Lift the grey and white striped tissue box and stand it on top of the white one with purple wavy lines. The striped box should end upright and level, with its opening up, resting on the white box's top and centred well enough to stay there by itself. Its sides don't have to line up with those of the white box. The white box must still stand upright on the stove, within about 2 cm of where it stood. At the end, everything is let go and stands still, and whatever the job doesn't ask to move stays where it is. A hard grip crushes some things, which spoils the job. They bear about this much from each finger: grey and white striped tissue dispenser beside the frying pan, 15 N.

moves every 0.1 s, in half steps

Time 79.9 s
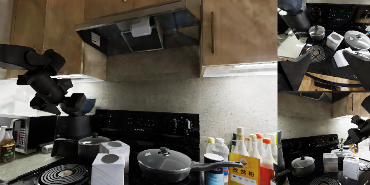C495 R435509390518562576597500478086

R505502504500502500500
R515504517497508502500
R529510534494516506500
R546514549492526507500
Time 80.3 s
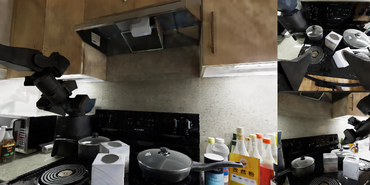C495 R438510393521564574596500473086

R559526563492532507500
R568536571491536508500
R575546574491540508500
R580554576492542507500
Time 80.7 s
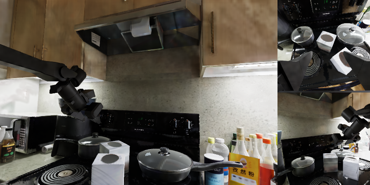C495 R453519408536570561585502447086

R583564572491542505500
R581570566493540504500
R574574558495538503500
R565572547496534500500
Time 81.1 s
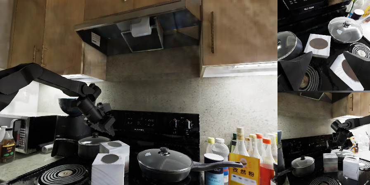C495 R468534421550574545567501426086

R554562535496528500500
R540550525497520499500
R525530515500512500500
R510512506
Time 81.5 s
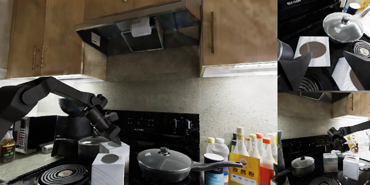C495 R475543425555575537557499418086

hold
hold
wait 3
R506508506500500500495
R512516509500500500495
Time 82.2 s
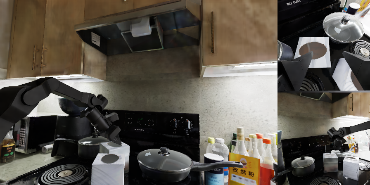C495 R476543426555575537557499418081

R512522509500500500495
R511520507500500500495
R510516506498500501495
R510514506498500501495
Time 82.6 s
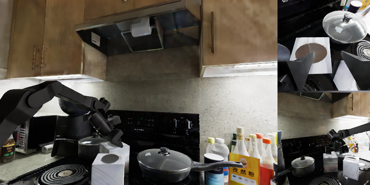C495 R478547427555575537557499418072

R509512507500498500495
R509514507500498500495
R509512507500500500495
R508512505500500500495
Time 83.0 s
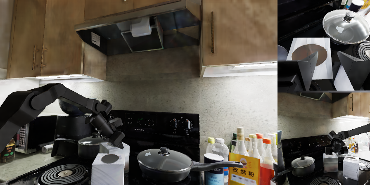C495 R480549428555575538557499418058

R505508504500500500495
R505508504500500500495
R505508504500500500495
R507510503498500501495
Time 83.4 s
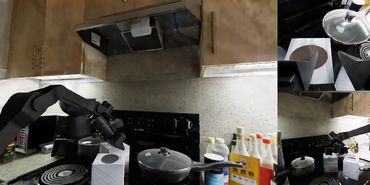C495 R481551429555575537557500418048

R505508504498498501495
R502506503
R503504501500500500495
R500502500500500500495
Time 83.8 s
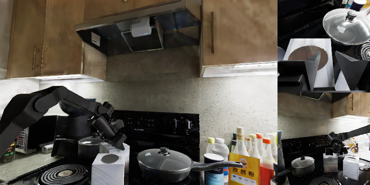C495 R482552430555575538557500418043

R500502500500500500495
R500504500499500498495
R499502498500500500495
R500500500500500500495
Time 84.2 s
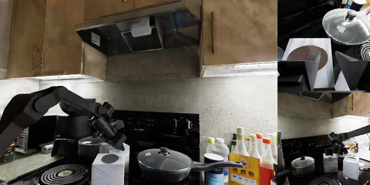C495 R482552429555575538557499418033

R502500499500500500495
R500498500500500500495
R500500500500500500495
R500500500500500500495
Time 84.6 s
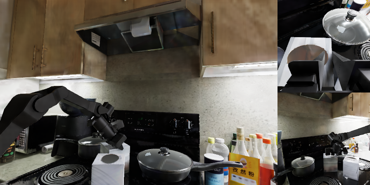C495 R482552429555575538557499418022

R500500500500500500495
R500500500500500500495
R500500500500500500495
R500500500500500500495
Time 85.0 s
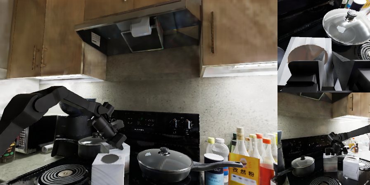C495 R482552429555575538557499418017

R500500500500500500495
R500496500
R500492500
R500484500
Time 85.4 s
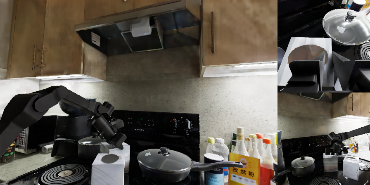C495 R482551429555575537557499418016

R500480500500500500509
R500488500
R500496500
hold
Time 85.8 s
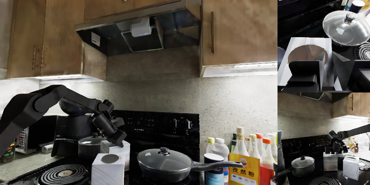C495 R482549429555575537557499418016

hold
R502480496
R504428484501500497500
R507370465504500495500
R506340448506500494500
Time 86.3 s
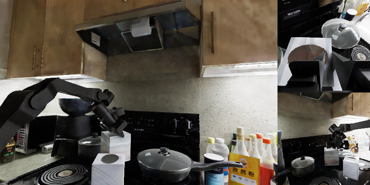C495 R482537427556574538557499418016

R500352442506498494500
R496400454
R497458479
R500494496
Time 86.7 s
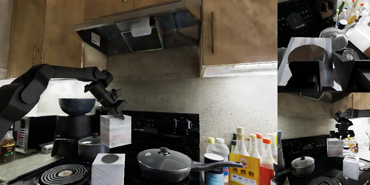C495 R483515418557571540558500418016

hold
hold
hold
hold
R503498493
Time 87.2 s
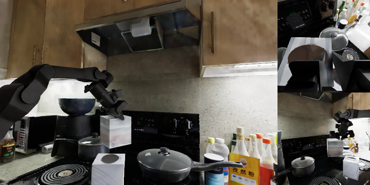C495 R483515418557571540558500418016

R509496472
R514496445498500501500
R516496421497498502500
R512500407495498503500
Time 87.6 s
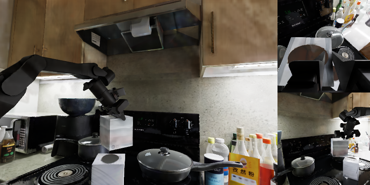C495 R485514406556573540558499419016

R508506400
R503512400498498504500
R498518410
R495516429
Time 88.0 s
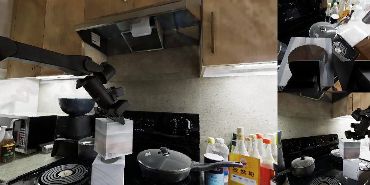C495 R486516389554574539559500419016

R493514457
R496506481
R498502497
hold
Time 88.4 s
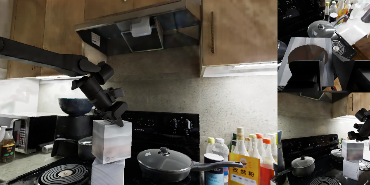C495 R485517384554574540559500419016

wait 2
R500502500497498499500
R500506500
R500510500
R500510500
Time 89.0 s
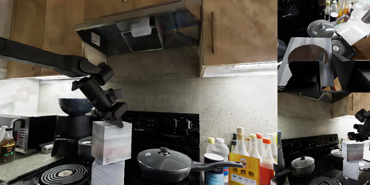C495 R485518384554575539560499420016

R500508500
R500510500
R499508498
R500506500
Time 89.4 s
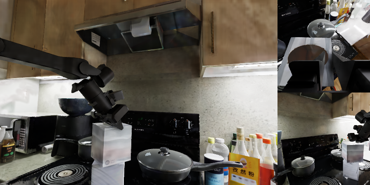C495 R485520384554575539560499420016

hold
R500502500498500501525
R499502498498500501525
R500500500500500500515
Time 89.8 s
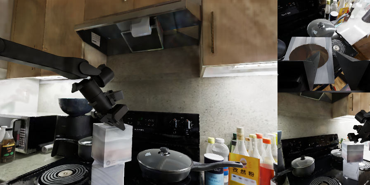C495 R485520384554575539560499420044

hold
hold
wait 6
R496490498
R485464490
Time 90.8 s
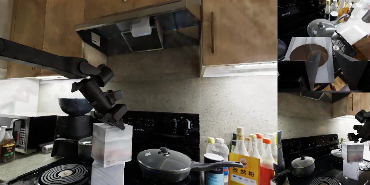C495 R484518383554575539560498420042

R470434481
R462416471
R464422470
R474450476
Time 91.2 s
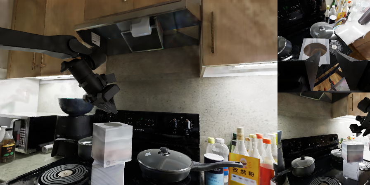C495 R478504379554575539560498420042

R488478488
R498496497
hold
hold
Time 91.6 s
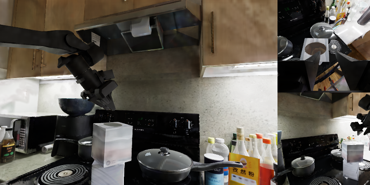C495 R477502378554575539560498420042

hold
hold
hold
hold
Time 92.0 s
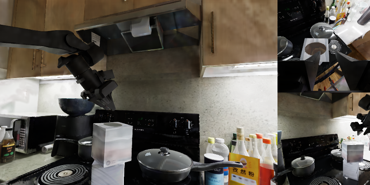C495 R477502378554575539560498420042

hold
hold
hold
hold
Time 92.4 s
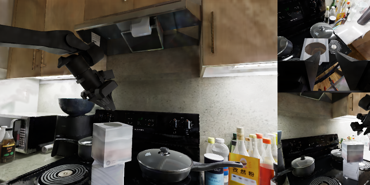C495 R477502378554575539560498420042

hold
hold
hold
hold
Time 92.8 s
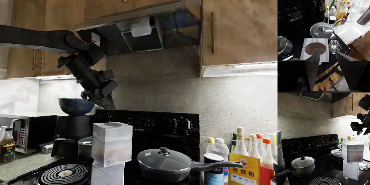C495 R477502378554575539560498420042

done
